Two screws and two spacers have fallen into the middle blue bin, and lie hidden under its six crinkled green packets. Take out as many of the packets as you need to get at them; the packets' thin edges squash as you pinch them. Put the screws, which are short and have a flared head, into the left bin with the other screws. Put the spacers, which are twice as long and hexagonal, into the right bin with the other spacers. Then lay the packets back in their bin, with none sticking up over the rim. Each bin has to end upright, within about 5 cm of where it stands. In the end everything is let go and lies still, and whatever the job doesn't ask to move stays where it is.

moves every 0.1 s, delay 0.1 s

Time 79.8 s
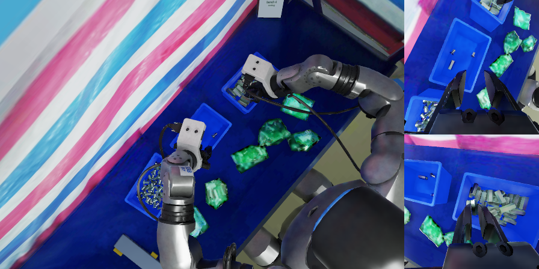C581 R528712312445583505543523587013e591662297 L502703277535587534591476467032e490657222

R501501503501500500512 L509507515496518507494
R500496501 L509506515496519507494
R498483498499499501506 L509506516496519507500
R496473496498499502506 L507506516496517507500
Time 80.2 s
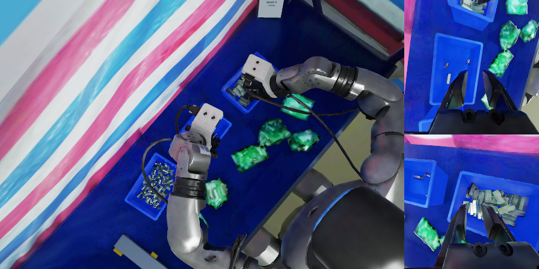C581 R528711313445583506543522588027e591662297 L508705283537591521582479446026e494654232

R496476496498499502500 L501504510497511506500
R491483491494497504500 L495502505499504504500
R489488489492495505500 L494500501
R487488488492495506500 L497499502
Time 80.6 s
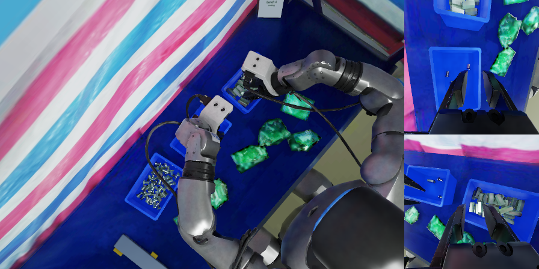C581 R525704311441581500539528588031e590660298 L509706285535592515577481439026e497653237

R491493491494497504500 L497499502
R492495492495498503506 L497499502
R492494493495498504505 L497499502
R492494493495497504500 L497499502
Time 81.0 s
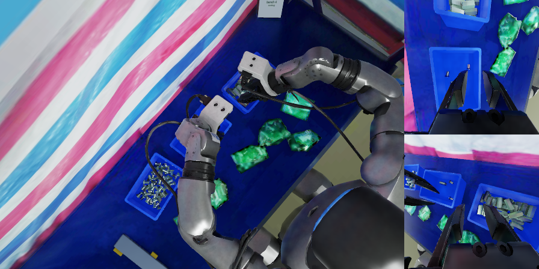C581 R522701308438578493534535587035e588660299 L509706285535592515577481439026e497653237

R493495493495498503500 L497499502
R493495494496498503500 L497499502
R494496494496498503500 L497499502
R493496494496498503500 L498499502
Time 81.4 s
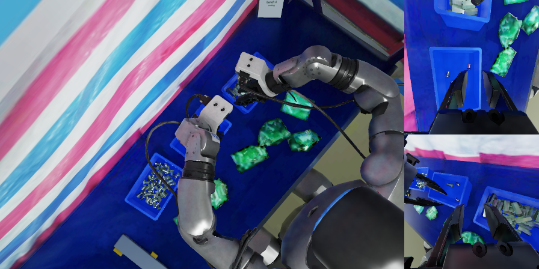C581 R520700306436576488531540586035e587660299 L509706285535593515577481439026e497653237

R495497496497498502500
R498499498
Re499505498
Re499505498
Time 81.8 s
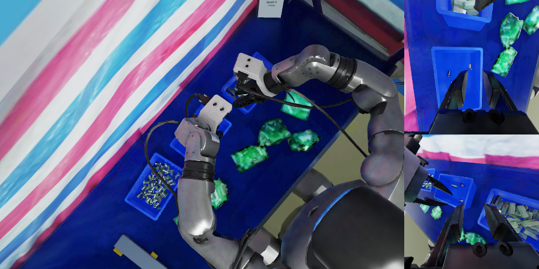C581 R518699304435574484528543586035e586660299 L508706286534593516577482439026e497653237

hold
R501500502
hold
hold
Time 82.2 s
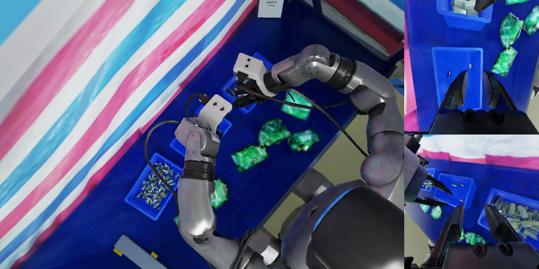C581 R518699304435574484528543586035e586661299 L508706286534593516577482439026e498653237

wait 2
R510501510 L499515500
R519500520 L498530501
R517500519 L498526500
R508500510 L496525500
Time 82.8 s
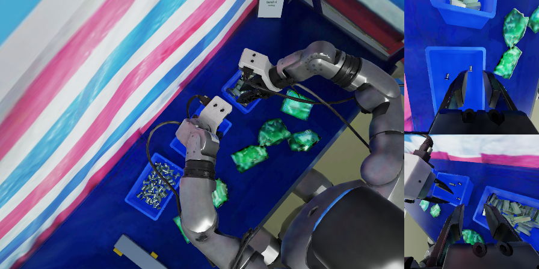C581 R523699309435574485529543586035e588660299 L509713286535593515577482439026e499657238

R502501501 L497529500
R502501502 L497531499
R501501502 L497525498
R501500502 L497514498500499500492
